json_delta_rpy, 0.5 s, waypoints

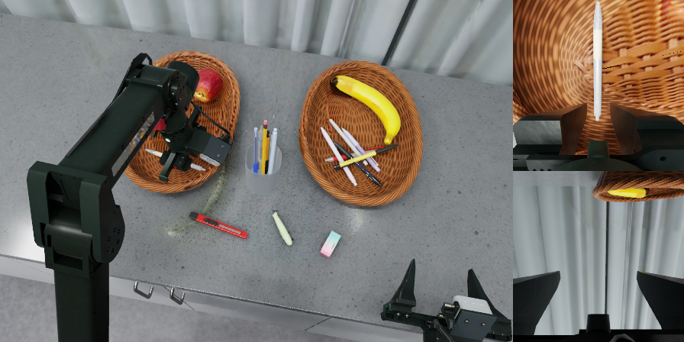R 245 -256 174, 100 -4 -6, 4 100 0, 84. L 444 195 39, -2 -9 -100, 98 -22 0, 28. Camera 93 10 775, 42 5 -90, 14 -99 1

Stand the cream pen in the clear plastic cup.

{"right": {"position": {"x": 0.0, "y": -0.1, "z": 0.1}}, "left": {"position": {"x": 0.0, "y": -0.2, "z": -19.3}, "rotation": {"roll": -0.5, "pitch": 0.1, "yaw": 0.6}, "grip": 0.35}}
